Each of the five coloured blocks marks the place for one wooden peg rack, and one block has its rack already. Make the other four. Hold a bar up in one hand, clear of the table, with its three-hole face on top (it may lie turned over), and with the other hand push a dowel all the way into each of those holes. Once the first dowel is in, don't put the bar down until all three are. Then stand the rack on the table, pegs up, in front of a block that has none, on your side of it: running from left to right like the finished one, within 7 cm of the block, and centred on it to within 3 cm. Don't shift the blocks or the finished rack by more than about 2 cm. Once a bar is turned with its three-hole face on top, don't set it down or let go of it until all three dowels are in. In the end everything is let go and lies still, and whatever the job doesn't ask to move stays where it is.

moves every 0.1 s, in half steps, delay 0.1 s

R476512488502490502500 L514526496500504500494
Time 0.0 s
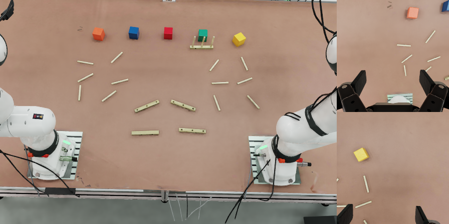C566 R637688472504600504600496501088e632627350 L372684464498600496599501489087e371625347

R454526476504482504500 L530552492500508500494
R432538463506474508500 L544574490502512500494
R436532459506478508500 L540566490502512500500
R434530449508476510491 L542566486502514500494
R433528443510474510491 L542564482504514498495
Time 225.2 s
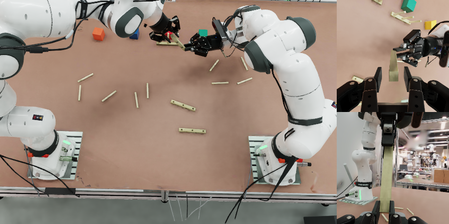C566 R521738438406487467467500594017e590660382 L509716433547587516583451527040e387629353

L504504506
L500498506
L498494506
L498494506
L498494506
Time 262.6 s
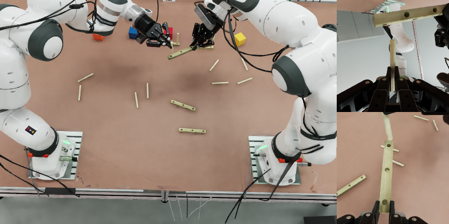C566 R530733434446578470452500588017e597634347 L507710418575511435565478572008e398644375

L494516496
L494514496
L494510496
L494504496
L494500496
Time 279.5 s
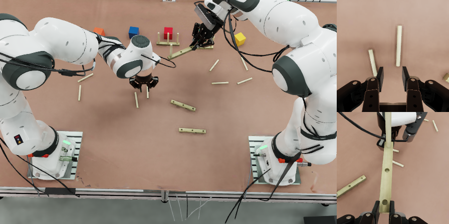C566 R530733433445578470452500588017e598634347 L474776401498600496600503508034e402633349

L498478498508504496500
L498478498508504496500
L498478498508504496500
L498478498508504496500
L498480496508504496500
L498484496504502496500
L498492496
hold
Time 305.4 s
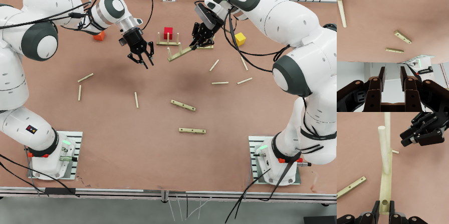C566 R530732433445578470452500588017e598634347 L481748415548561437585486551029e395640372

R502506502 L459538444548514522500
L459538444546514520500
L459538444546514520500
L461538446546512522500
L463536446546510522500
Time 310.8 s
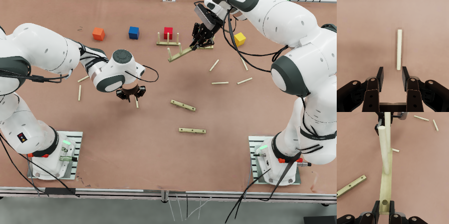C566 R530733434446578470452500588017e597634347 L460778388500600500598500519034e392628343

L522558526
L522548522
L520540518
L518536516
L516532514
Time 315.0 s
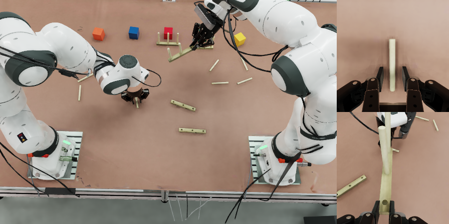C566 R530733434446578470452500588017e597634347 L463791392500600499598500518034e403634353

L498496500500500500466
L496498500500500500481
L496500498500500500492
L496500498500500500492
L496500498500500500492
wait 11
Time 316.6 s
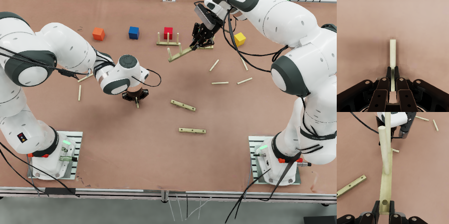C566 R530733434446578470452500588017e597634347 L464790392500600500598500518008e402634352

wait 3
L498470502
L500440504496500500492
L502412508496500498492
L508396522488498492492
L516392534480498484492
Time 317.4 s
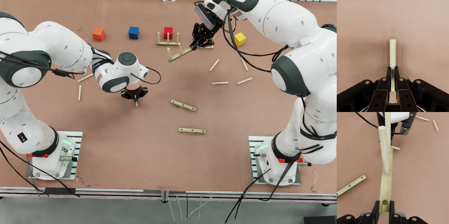C566 R530733434446578470452500588017e597634347 L463785393500600499598500519008e399632350

L520408536478498482492
L526418548474498478492
L535424552470498474492
L542434548470500474492
L545432554468500472492
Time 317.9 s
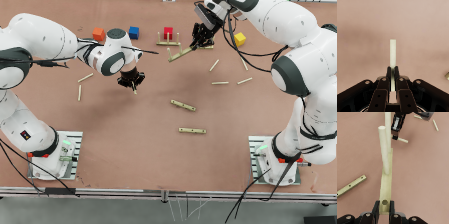C566 R530733434446578470452500588017e597634347 L462770401510599488597493524008e390628346

L547428558466498470492
L549434556468500472492
L553432563468498470492
L559434565466498468492
L561444559468500468492
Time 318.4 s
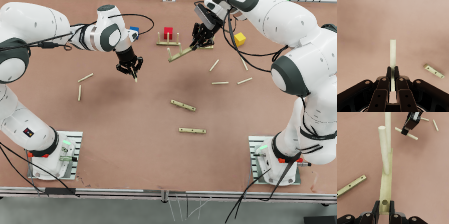C566 R530733434446578470452500588017e597634347 L464757411524593472594485530008e388628350

L567442561468500466492
L573438563466498464492
L573442555470500466492
L577436557470500464492
L583430557468500462492
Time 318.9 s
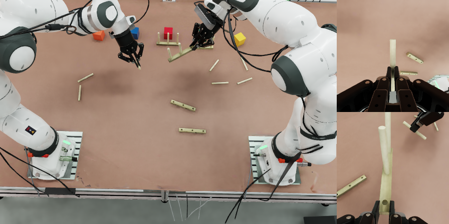C566 R530733434446578470452500588017e597634347 L469746419538582458590478538008e389631358

L580436551470500464492
L583432553470500462492
L589430553468498460492
L586434549472498462492
L590432547472498462492
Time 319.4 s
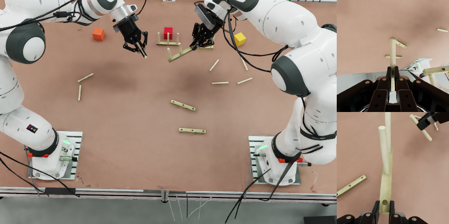C566 R530733434446578470452500588017e597634347 L477735425551567446584473546008e390636367

L596426545470498462492
L594428539472498464492
L598424539470496464492
L600420537468496462492
L596422535470496462492
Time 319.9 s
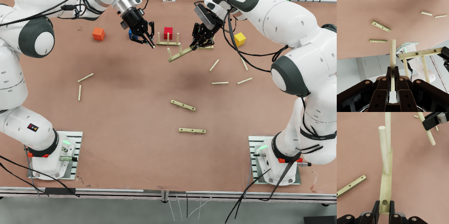C566 R530733434446578470452500588017e597634347 L488725430562550439578468553008e392642375

L596418537468496462492
L598416539468494462492
L592418537468494462492
L594418535470494462492
L596416533468494462492
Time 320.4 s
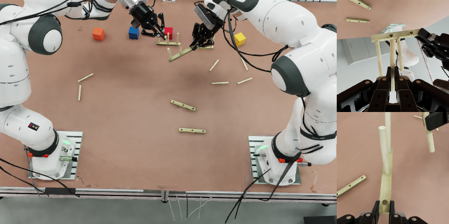C566 R530733434446578470452500588017e597634347 L501714433570529435571467562008e395648382

L580428529474496466492
L578442519480498470492
L578454509484498474492
L580464497488498476492
L584474489490498480492
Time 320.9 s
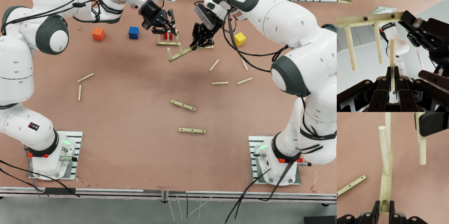C566 R530733434446578470452500588017e597634347 L513708433574514434566468568008e397654387

L584486487494496484492
L582492489496496486492
L566488499496494486492
L554490507496494486492
L544492512496494484492
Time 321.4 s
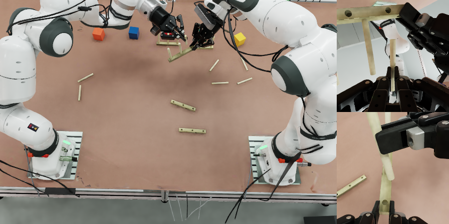C566 R530733434446578470452500588017e597634347 L522709427573512433567468568008e401656387

L538498516496494484492
L536500516498494484492
L536502518498494484492
L534500518500496484492
L534498516500496482492
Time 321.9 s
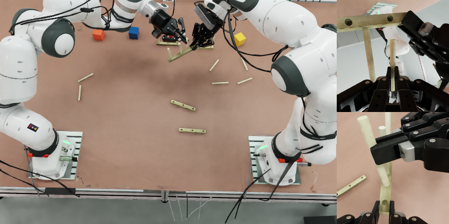C566 R530733434446578470452500588017e597634347 L523713426574511433567470568008e402657387

L532498518500496482492
L532498518502496482492
L532496518502496482492
L532492520502494482492
L532488520502494482492
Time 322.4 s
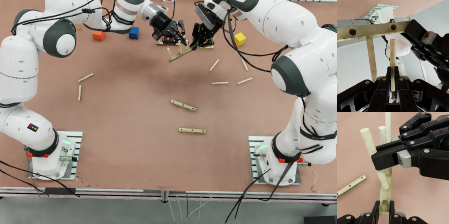C566 R530733434446578470452500588017e597634347 L523716426573511433567471568008e402659388

L532484518502496482492
L532482518502496482492
L532482518502496482492
L532482518502496482492
L532482518502496482492
L532482518502496482492
L528484516500496486492
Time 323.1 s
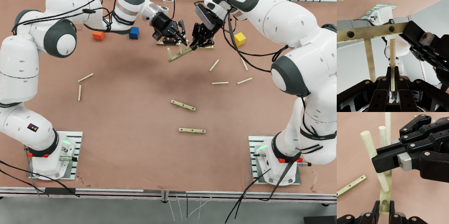C566 R530733434446578470452500588017e597634347 L524716427574510434566469569008e402659388

L520490512500498490492
L512494508
L506494506
L502492504
L500490504
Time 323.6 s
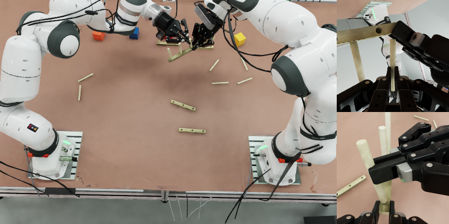C566 R530733434446578470452500588017e597634347 L527715428575506434564466569008e404662390

L500490502
L500492502
L500492502
L500492502
L500492502
L500492502
L500492502
L500494500
L498496500
hold
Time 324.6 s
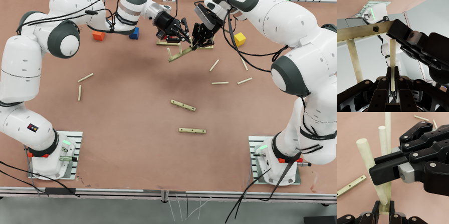C566 R530733434446578470452500588017e597634347 L528714429575506435563465569008e404662390

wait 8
L498502500
L498504502
L498506502
L500508502502498500492
L500510502
L500512502
L500514502
L500514502
L500514502
L500514502
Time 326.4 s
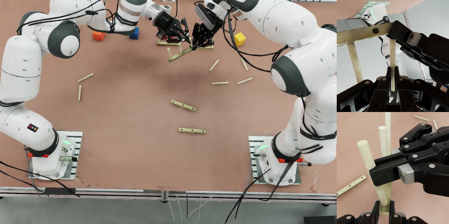C566 R530733434446578470452500588017e597634347 L528715429575506435563464569008e404662390

L502514502
L502514502
L502512502
L502512502
L502510502
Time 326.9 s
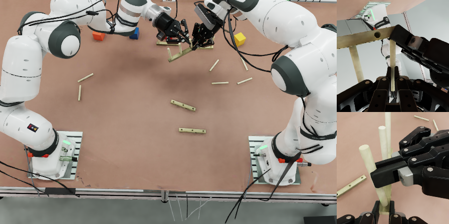C566 R530733434446578470452500588017e597634347 L528716429575506435563464569008e404663390

L502508502
L502506502
L502506502
L502506500
L500506500
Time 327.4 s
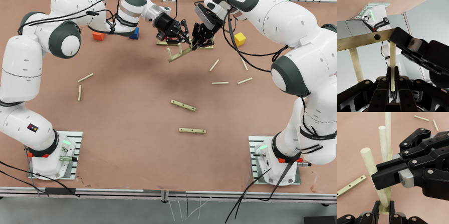C566 R530733434446578470452500588017e597634347 L528717429576506435562464569008e404663390

L500506498
L500504496
L498504496
L498504496
L498506494
L498506494
L496506492
L496506492
L496506492
L496506492
L496506492
R498496500 L496506492
R498496500 L496504492
R498494500 L496504494
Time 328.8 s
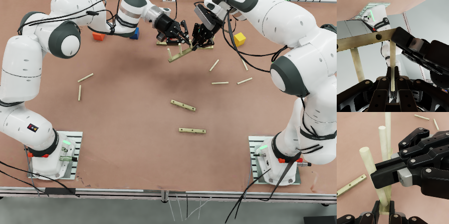C566 R530733434446579470452501588017e597634347 L528718429576505435562464570008e404663390

R498494500 L496502496
R498494502 L498502498
R500494502
R500494502
R500494502
R500494502
R500494502
R500494502
R498496502
R498496500
R498496500
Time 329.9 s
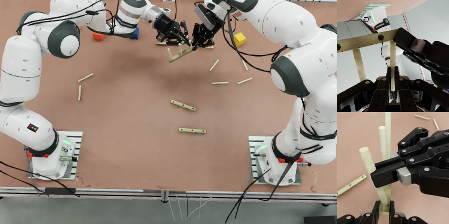C566 R530733434446579470452501588017e597634347 L527718428576506436562464570008e404662390

R498496500
R498496500
R498496500 L498498502494502502492
R498496500 L500496504486502504492
R498496500 L500496508480502506492
L502496512474504506492
R500496502 L502496516470504506492
R502496504 L504496520466504504492
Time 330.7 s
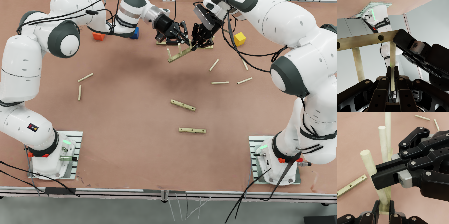C566 R530733433446579469451501587017e597634347 L527718428576506436563470572008e404663390

R504498506 L506496522464504504492
R504498506 L506498524464504502492
R504500504 L506500520472506500492
R504500504 L504500516480506498492
R504500504 L504500514486504498492
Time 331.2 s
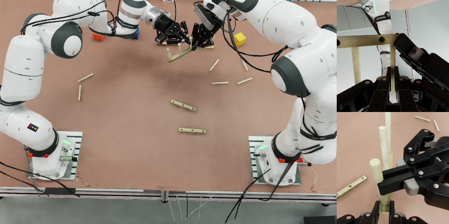C566 R530733433446578470451500587017e597634347 L528718430576499435564483575008e404667392

R504500504 L504500512490504498492
R504500502 L504500510490504498492
L504500510490504498492
L504502510490504498492
L502504510492504498492
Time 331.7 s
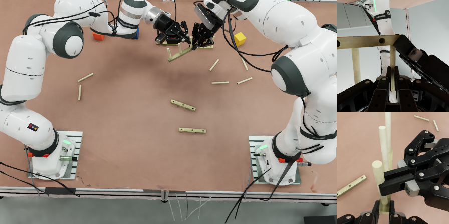C566 R530733433446578470452500588017e597634347 L528718431576498435564484575008e405668393

L502504510492504498492
L502504508492504498492
L502504508492504498492
L502504508492504498492
L502504508492504498492
L502504508492504498492
L502504508492504498492
L500504508492504498492
L500502506494502498492
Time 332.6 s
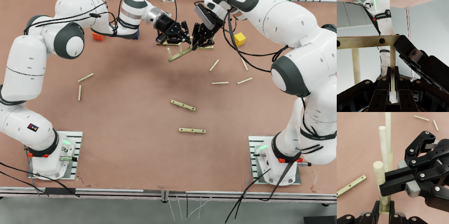C566 R530733434446578470452500588017e597634347 L528718431575496434565485575008e405670394

L500502506
L500502506
L500500504
R496498500 L500500504
R496498500 L500500504
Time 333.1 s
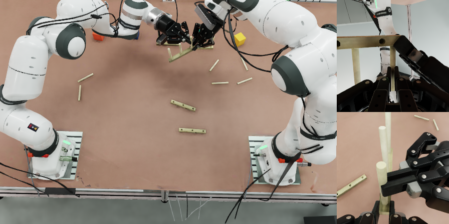C566 R530733434446578470452500588017e597634347 L528719432575494434565486575008e405672395

L500500504
L500502504
L500502504
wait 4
L500502502502500502516
L500502502502500502516
L500502502502500500516
L500500504502500500508
R504512496 L498492504
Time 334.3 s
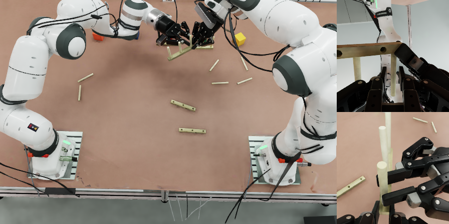C566 R529731434444578470452499588017e598634347 L528720432575494434565487575024e405673395

R504518496 L498486506
R504518494 L476484526
R506518496 L454486546
R506518496 L427488557
R506518496 L411488559
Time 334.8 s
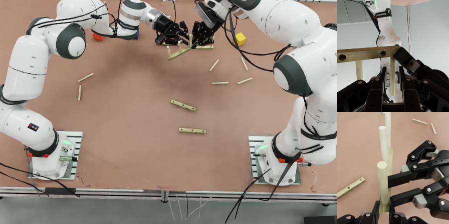C566 R529731434444577470452499588017e598633347 L525721435575494435564488575024e404674396

R506518496 L413488551
R506518496 L416486543512502496500
R506516496 L418486537520504494500
R506516498 L442484523520504494500
R506514500 L448482517530504490500
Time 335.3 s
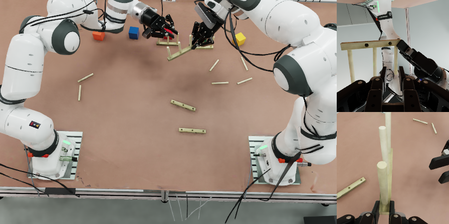C566 R529731434444577470452500588017e598633347 L509722445576495435564485575024e397674399

R504512502 L450482512540504486500
R504512502 L448482509550504484505
R504510502 L442478509556506483505
R504510502 L440474507558506483507
R504510502 L438474505560504483500
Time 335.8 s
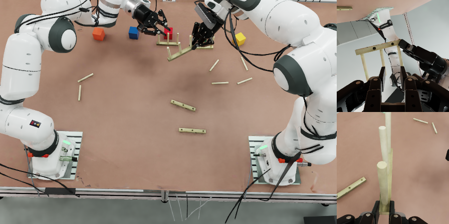C566 R529731433444577470452500588017e598633347 L501723449575504434563464569028e394672400

R504510502 L438474503560504483500
R504510502 L440478501560504483500
R504510502 L440482501560502483500
R504508502 L442484501560502483500
R502504502 L442484501560500483505
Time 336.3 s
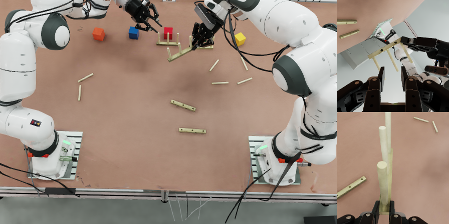C566 R530732433445578470452500588017e598634347 L491722452574518435559437550030e390665397

L442484501560500485505
R498502508500506502490 L442484499560502485507
R494504516500514504490 L442484499560502485500
R490508522500522506490 L446486497560504485500
R486512528500528508490 L450488496560506487500
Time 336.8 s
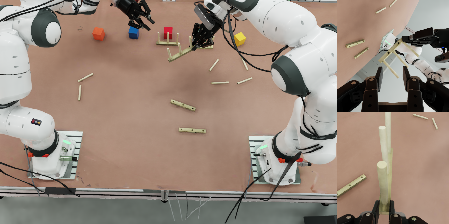C566 R530734434445579471454501589017e597634347 L483721455576530442551418525037e387656392

R482514526500530510490 L454490494558508487500
R480516524500530510490 L460490494558510487500
R478516524500530510490 L464490494558512489500
R478516522500530510490 L468492492558512489500
R478516522500530510490 L472492492558514491505
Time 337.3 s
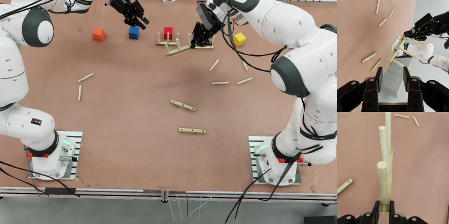C566 R529736439439577480469500595017e596634347 L477722457577540450543410494037e384650387

R478516522500532510490 L474494490560516491505
R478516522500532510490 L478494488560518493505
R480516522498532510490 L484494488558520495500
R480516522498530510490 L490496486558522495500
R482516522498530508490 L496498484558522497500
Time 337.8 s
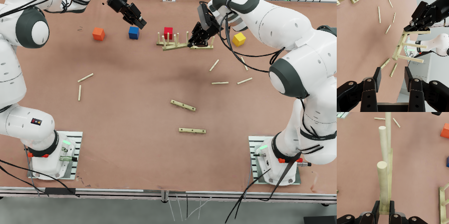C566 R526739443433574491485499599017e595635346 L474724458575550457535414462043e384645383

R482516524500530508490 L500500484558524497500
R482516524500532508490 L502500482558524499500
R482516524500532508490 L502500482558524499500
R484518522500532508490 L504500482558526501500
R490514516500522506490 L504500480558526501500
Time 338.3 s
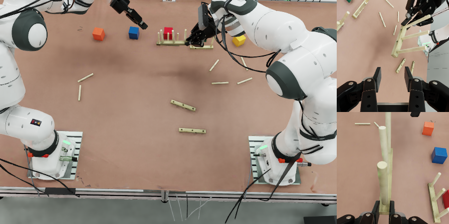C566 R523741448429571502502500600017e593636346 L476727457571560464525430433043e385642379

R494510508500514504490 L506500480558528501500
R496504504500510502490 L506500482558528501500
R496500504500508502490 L506500482558528501500
R496498504500508504490 L504500482556528503500
R496498502500506504490 L504500482556528503500
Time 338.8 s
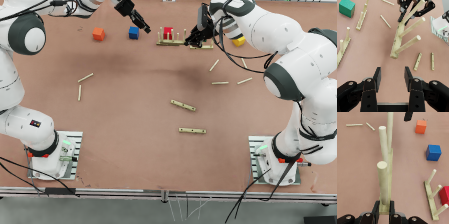C566 R523743449429571505508500600017e592636346 L480731456567570474512455411043e387639374

R496498502502506504490 L498494482542520502500
R496498502502506504490 L496492484540518502500
R496498502502506504490 L494492486540518502500
R496498502502506504490 L494492488540518502500
R496498502502506504490 L496494484542520502500
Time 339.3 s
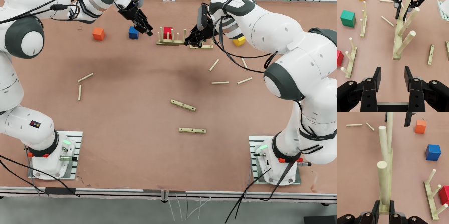C566 R523743449429570506508500600017e592636346 L483733456565574483500477403043e388637370

L498494484542520502500
L496492484540520502500
L492488486530514502500
L488482486520508502500
L486480490514504502500
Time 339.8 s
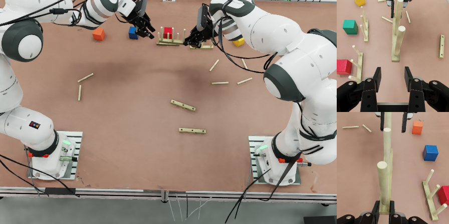C566 R522743449429570508511500599017e592636345 L485736455563577490490495401043e389636368

L486478490512502502500
L486480492510502502500
L488480490510502502500
L488480490510502502500
L488480490510502502500
